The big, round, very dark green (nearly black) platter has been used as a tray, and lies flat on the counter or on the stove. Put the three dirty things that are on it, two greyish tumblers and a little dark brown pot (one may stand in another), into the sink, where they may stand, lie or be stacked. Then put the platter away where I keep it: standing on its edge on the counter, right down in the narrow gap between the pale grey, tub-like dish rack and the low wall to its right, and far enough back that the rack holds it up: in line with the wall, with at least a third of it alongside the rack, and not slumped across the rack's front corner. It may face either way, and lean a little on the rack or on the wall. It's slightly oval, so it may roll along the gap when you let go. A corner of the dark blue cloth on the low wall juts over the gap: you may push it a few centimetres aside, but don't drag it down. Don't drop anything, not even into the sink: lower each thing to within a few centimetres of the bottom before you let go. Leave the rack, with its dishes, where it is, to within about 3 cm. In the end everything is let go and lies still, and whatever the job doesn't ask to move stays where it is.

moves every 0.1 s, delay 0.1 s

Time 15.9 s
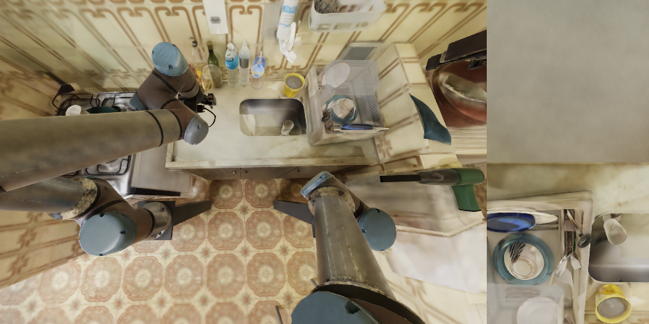C576 R607562319500588547400501499088 L445647353499597525400500497082

L385481494
L385481494
L385481494
L385482494
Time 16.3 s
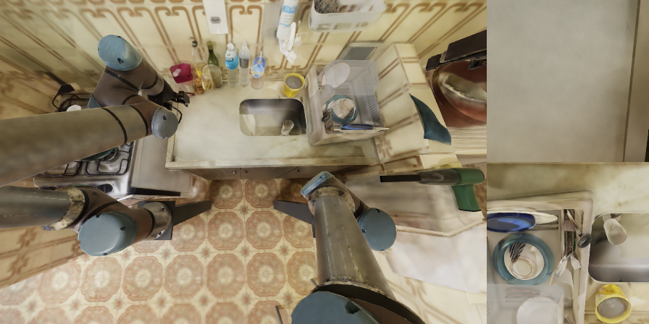C576 R607562319500588547400501499088 L417643352499597525400500497082

L385482493500500500505
L385482493500500500505
L385481493500500500505
L386480494501500500505
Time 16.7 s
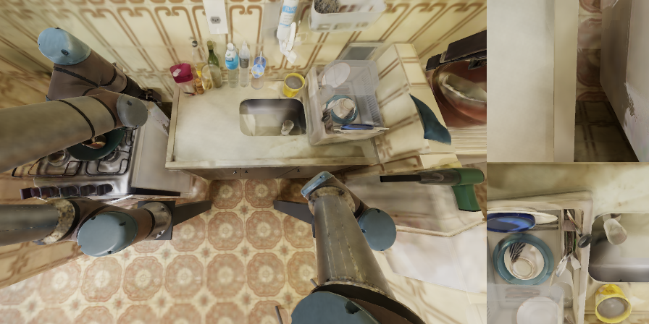C576 R607562319500588547400501499088 L389639351499597525400500497083

L385481494
L385482494
L384486494
L384489494
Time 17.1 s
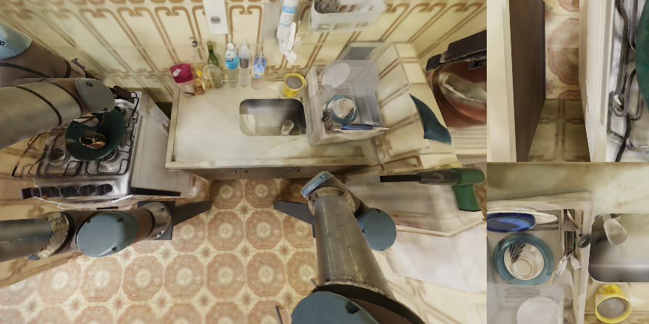C576 R607562319500588547400501499088 L358634350499597526400500497087

L384494494
L384498494
L393501495
L402503495
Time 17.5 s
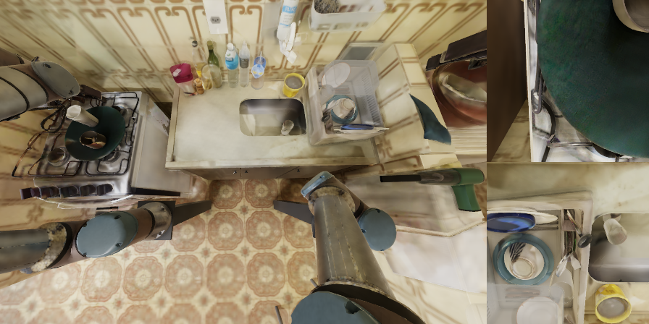C576 R607562319500588547400501499088 L334633349499597526400500497087

L420504496
L435504496
L453503497
L466502498
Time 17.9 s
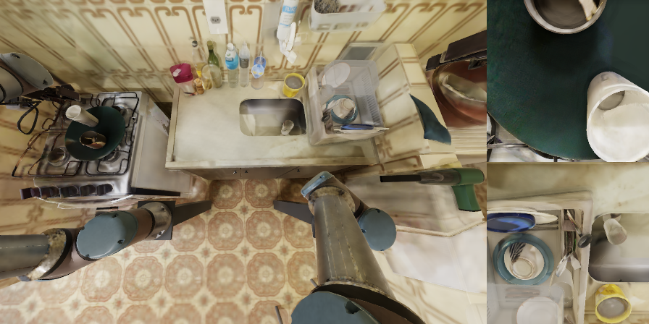C576 R607562319500588547400501499088 L312634348499597526400500497087

L477501499
L485500499
L491500500
L494500500
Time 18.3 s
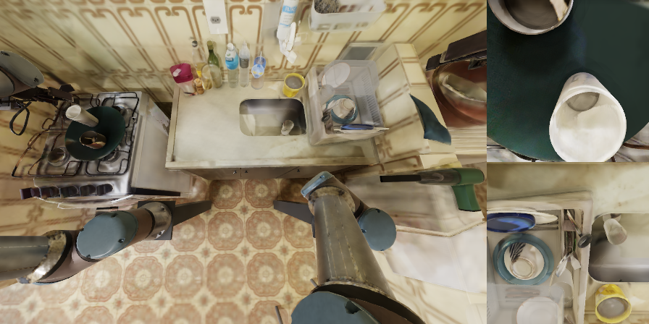C576 R607562319500588547400501499088 L307635348499597526400500497087

L497500500
L498499500
hold
hold
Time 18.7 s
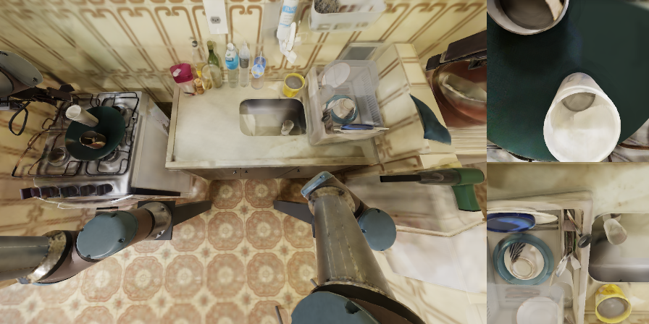C576 R607562319500588547400501499088 L306635348499597526400500497087

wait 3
L500504496
L499508492
L499518489
L499528487
L500533490
L500535493
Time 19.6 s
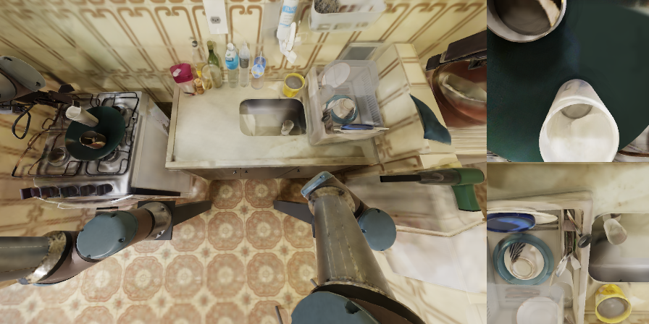C576 R607562319500588547400501499088 L306639346499597526400500497087

L500530496
L501525497
L501518498
L501514499
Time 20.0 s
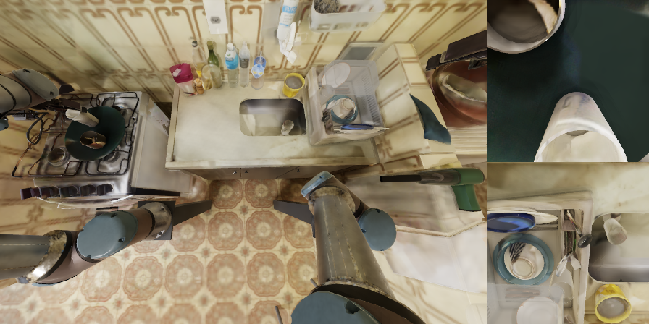C576 R607562319500588547400501499088 L306645345499597526400500497087

L501509499500500500460
L500507499500500500460
L500504499500500500460
L500503499
